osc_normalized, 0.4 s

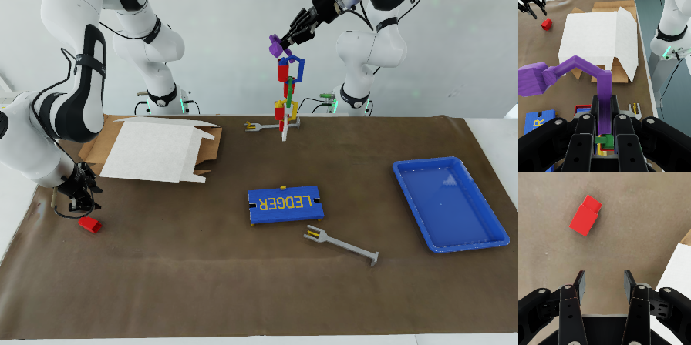R 594 -476 120, -13 12 -98, -98 -14 11, 48. L 281 50 407, 6 -71 -71, -99 3 -11, 14. Camera 1041 -46 876, -58 3 -82, 2 100 2

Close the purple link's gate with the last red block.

[0.069, -0.181, -0.090, -0.104, -0.073, -0.399, -0.10, 0.000, 0.000, 0.000, 0.000, 0.000, 0.000, 1.00]
